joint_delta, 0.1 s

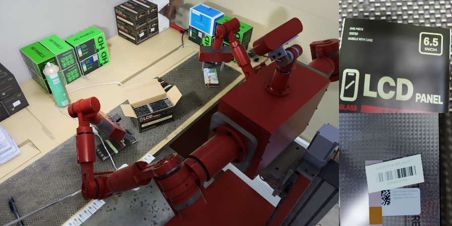R joints 150 -93 -88 -74 -20 118 33, 519 -357 39, 25 -23 -94, -69 -73 0, 94. L joints -129 -69 118 -95 -67 98 45, 462 264 50, 1 -56 -83, -100 -5 2, 94. Camera -249 627 977, 52 -45 -72, -66 -75 0

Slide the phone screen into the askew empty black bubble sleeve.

R505498498501500505497499
